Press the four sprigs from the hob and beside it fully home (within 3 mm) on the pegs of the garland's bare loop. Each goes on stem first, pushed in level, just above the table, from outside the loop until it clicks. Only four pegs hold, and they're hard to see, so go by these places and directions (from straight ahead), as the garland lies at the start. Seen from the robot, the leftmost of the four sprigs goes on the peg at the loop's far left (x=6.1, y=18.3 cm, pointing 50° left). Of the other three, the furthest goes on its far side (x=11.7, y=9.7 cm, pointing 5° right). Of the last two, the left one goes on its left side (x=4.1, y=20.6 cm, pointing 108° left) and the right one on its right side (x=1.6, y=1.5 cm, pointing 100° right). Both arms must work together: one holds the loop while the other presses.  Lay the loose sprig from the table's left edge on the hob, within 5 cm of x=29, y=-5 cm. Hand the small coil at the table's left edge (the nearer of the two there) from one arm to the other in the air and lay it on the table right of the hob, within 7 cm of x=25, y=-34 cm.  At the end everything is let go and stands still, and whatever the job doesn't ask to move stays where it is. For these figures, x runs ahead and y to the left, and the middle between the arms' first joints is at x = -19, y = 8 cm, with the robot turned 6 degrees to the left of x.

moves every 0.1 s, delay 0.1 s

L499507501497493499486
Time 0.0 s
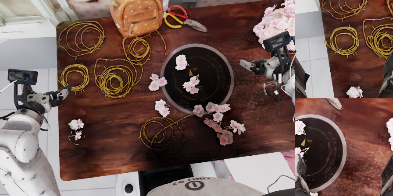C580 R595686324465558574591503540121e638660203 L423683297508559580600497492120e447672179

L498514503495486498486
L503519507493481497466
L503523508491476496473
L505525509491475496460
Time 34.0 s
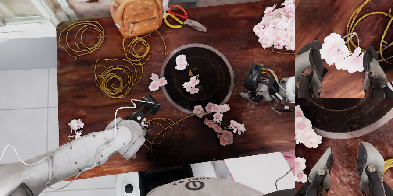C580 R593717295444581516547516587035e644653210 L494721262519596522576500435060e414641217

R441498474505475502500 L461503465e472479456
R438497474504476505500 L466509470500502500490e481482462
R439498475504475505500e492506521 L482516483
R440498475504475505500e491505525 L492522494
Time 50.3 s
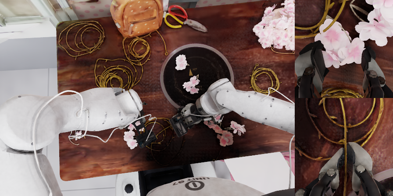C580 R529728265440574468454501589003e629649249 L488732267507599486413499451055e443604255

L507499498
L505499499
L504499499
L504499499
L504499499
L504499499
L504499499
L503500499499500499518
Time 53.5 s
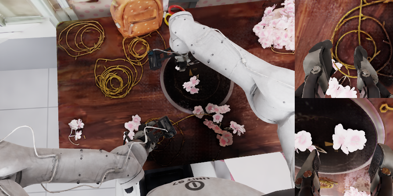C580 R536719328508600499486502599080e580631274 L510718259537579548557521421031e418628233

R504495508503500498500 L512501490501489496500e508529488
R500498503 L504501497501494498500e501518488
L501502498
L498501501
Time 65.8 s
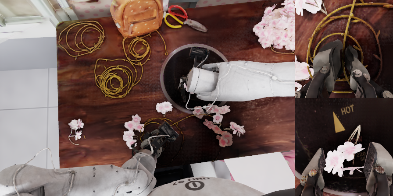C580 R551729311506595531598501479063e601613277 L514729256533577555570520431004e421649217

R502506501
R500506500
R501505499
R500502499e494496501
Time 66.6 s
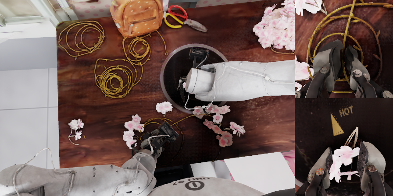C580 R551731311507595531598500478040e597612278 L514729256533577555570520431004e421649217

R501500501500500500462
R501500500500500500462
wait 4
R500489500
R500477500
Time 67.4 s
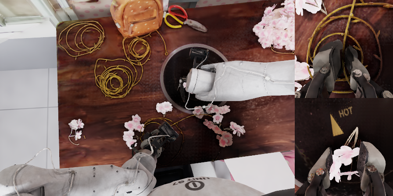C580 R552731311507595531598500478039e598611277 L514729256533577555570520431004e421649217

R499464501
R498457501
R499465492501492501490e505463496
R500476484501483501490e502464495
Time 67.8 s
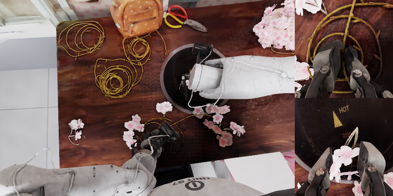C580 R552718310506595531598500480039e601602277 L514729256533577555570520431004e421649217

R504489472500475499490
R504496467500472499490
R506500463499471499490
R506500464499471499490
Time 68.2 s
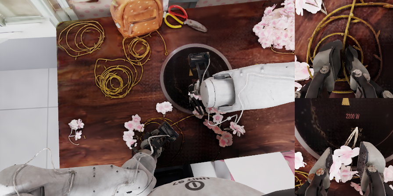C580 R552713299494595532599501517039e603591274 L514729256533577555570520431004e421649217

R506499464500472499490
R505500464500471499490e502488496
R505500463499471499490e501489496
R506500463499472499490
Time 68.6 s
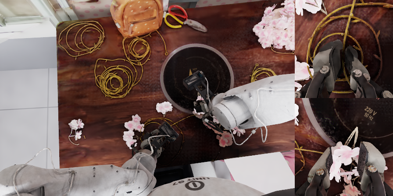C580 R553713285481594527582500557040e603585272 L514729256533577555570520431004e421649217

R506500464500471499490
R506500464500471499490
R506500465500471499490
R506500465500471499490e487494499
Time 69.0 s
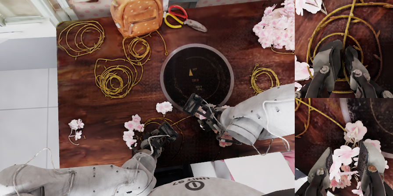C580 R555713270472594517551500586040e599580271 L514729256533577555570520431004e421649217

R506500465500471499490e487496500
R506501464499471499490
R505502465500471499490
R505502466500471499490
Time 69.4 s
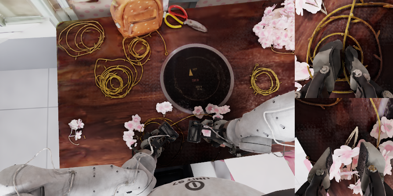C580 R556713255468595503510500599040e592578271 L514729256533577555570520431004e421649217

R505508471500476499490
R504514478500482499490e483516506
R502521486499491499490e493525510
R501525494
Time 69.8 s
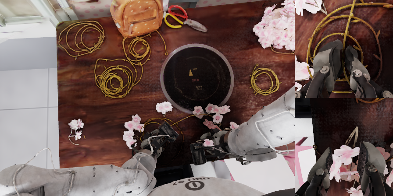C580 R558717245469595494480500598040e583582273 L514729256533577555570520431004e421649217

R500529497
R501531498
R500524498
R500516498
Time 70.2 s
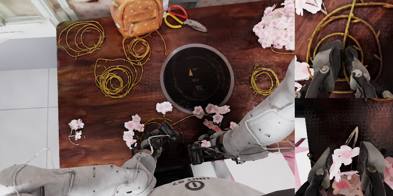C580 R558728244469595493479500598040e582593276 L514729256533577555570520431004e421649217

R499508499
R499503499
hold
hold
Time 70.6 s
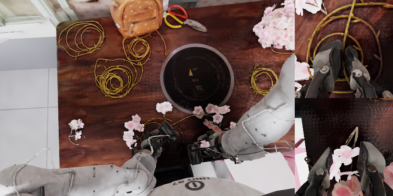C580 R558731244469595493479501598040e581597277 L514729256533577555570520431004e421649217

R497501500
R495501501
R493501502
R493500501
R494500500
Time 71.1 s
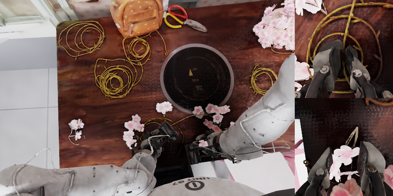C580 R556731244469595493479500598039e580597277 L514729256533577555570520431004e421649217

R494500501
R493501502
R494501501
R493500500
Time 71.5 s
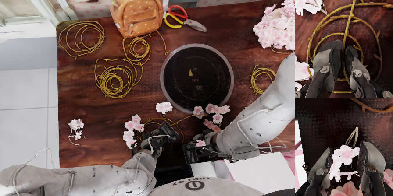C580 R554731245469595493479500598039e580597277 L514729256533577555570520431004e421649217

R491500500
R491499499
R492500499
R491500499
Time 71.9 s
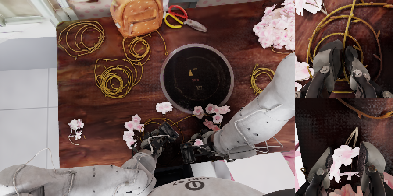C580 R552731246470595494479500598039e579597277 L514729256533577555570520431004e421649217

R492500499
R492500499
R493499499
R494499499
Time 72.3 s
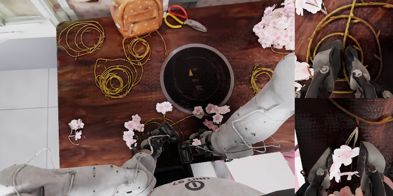C580 R550731246470595493479500598039e578597276 L514729256533577555570520431004e421649217

R495499499
R495499499
R495499499
R495499499
R495499499
R495499499
R496499499
R498500499500499501518
R500501499500499501518
R500501499500500501515 L501500499500500500525
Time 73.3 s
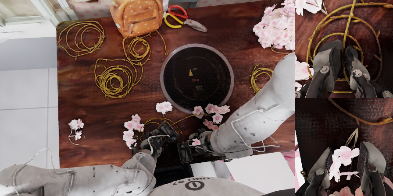C580 R549731246470595493479500598046e578597276 L514729256533577555570520431004e421649217

R502501501 L501500500500500500525e500505491
R502489501 L501500500500500500518e499506489
R502478501 L500501498
R507468506501502500500 L500489499
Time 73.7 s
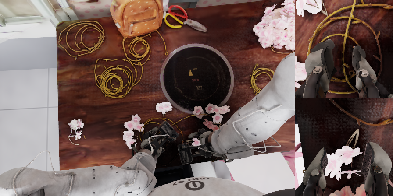C580 R549728245469595493479500598056e579594276 L514729256533576555570520431026e421650215

R512464511501503501500 L500477499
R529471524501509503500e542466490 L493470503501507500508e482485490
R543480535501514504500e554475490 L485470505500512500508e472475485
R551486540501516504500 L467481509499519501523
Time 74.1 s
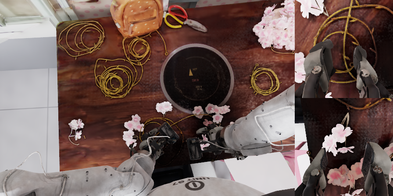C580 R557716251465593495486500599056e589581272 L512722254536578551565518426031e416645214

R551486541501516504500 L459489511499527500519
R552486542502516504500 L448495515499528502529
R552486542502516504500 L447497516499528503520
R553487541501516504500e539490479 L447498515499528504520
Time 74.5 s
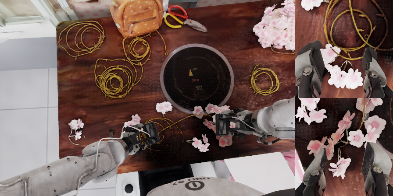C580 R576710266458591504507500600056e607574266 L498719255554579529531513406063e404628208

R553487542502516504500e537493479 L446499514499528504511
R552486541502516504500 L447500513499528505506e497490500
R552486540501515504500 L446501512500528506500e501495506
R540489532501512503500 L448499513500528505500
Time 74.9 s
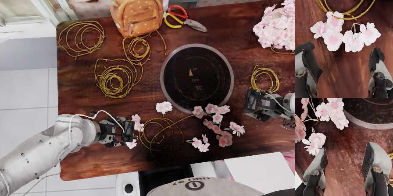C580 R596705281453587513529501596056e619571259 L478718258558581501488510401078e401620208

R529493522502508501500 L448500512499529505500
R514497510501504500500 L448501511499528506500
R506500503 L448501510499528507500
L448501510500529507500
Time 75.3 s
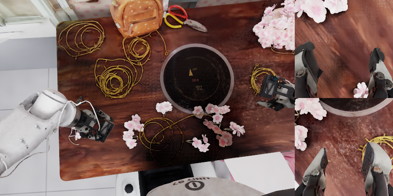C580 R605702289453586519537500593056e623571257 L459718260550583475447507416078e404618216

L449501511501529507500
L449501510501528507500
L449501510501528506500
L461501508501521505500
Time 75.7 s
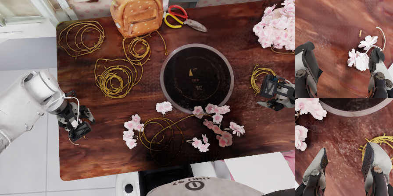C580 R605702289453586519538500593056e623571257 L440717263530585457415503447078e409613227

L474502507501514505500
L487502504501507503500e505495507
L495502504e502496504
L496502503
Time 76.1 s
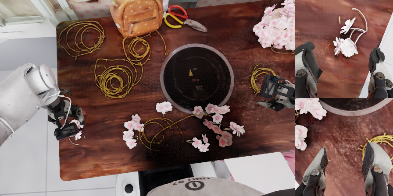C580 R606702289453586519538500593056e623571257 L431717264519586453407500462078e412611232

L498502503
L499502503
L499502503
L500501502
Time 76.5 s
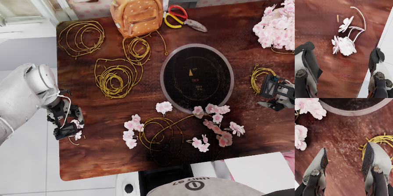C580 R606702289453586519538500593056e623571257 L431717264518587453407500463078e412611232

hold
hold
L500502498
L500501498
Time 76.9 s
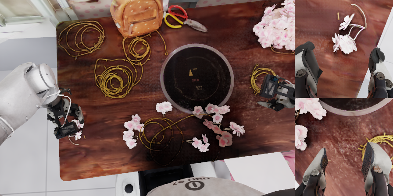C580 R606702289453586519538500592056e623571257 L431717265518587454407500463078e412611232

hold
hold
hold
L500506500
L500511500
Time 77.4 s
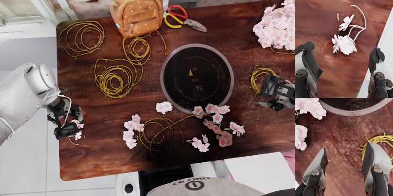C580 R606702289453586519538500592056e623571257 L431718265518587454407499463078e412611232

L500517500500499500500
L500519500
L500514500
L501511500
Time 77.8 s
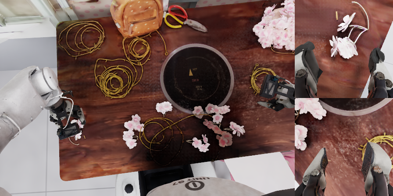C580 R606702289453586519538500592056e623571257 L430724264518587454408499462078e414615234

L501510501500499500500
L500510500
L500509501
L500508501
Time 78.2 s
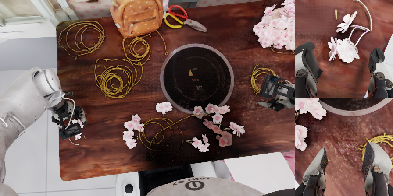C580 R606702289453586519538500592056e623571257 L430728264518587454408499461078e416618235

L501504501e504498504
L501504500e504498504
L497504501
L498504503
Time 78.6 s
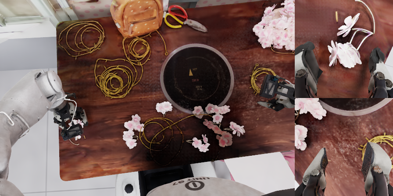C580 R606702289453586519538500592056e623571257 L431731264519587454408499461078e417619236

L499503502
hold
L500500500500499500460
L500500500500499500460
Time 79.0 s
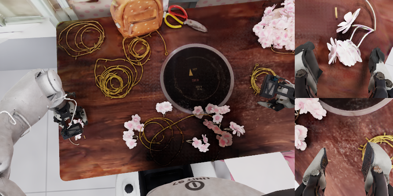C580 R606702289453586519538500592056e623571257 L431731265519587454408499461072e418619236

L499500500500500500460
L499500500500500500460
L499500500500500500463
L499500499500500500463
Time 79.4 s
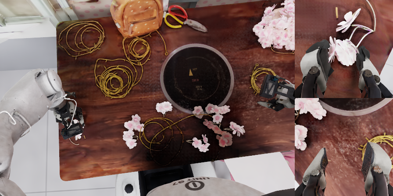C580 R606702289453586519538500592056e623571257 L431731265519587455408499460038e418619236

L500500499500500500463
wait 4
L500489501
L500477501
L502465505
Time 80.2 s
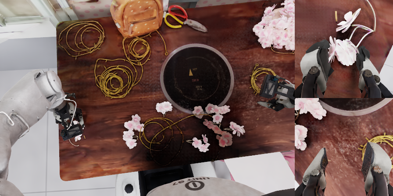C580 R606702289453586519538500592056e623571257 L431729264519587454408499460038e416618236

L505460506
L525471514501488500490
L543484521501476500490
L554492525501473499490
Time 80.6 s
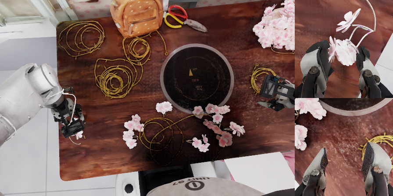C580 R606702289453586519538500592056e623571257 L437717267524587457414498448038e413611233

L557497524501473499490
L559500523500473499490
L560500522500473499490
L560500522500473499490e508506508
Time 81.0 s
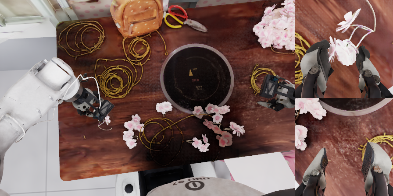C580 R606702289453586519538500592056e623571257 L460716278540587472444499417038e414616233

L560499522500473499490
L562499523500471500490
L567499524499469499490e516508514
L570499524499468499490e521507518
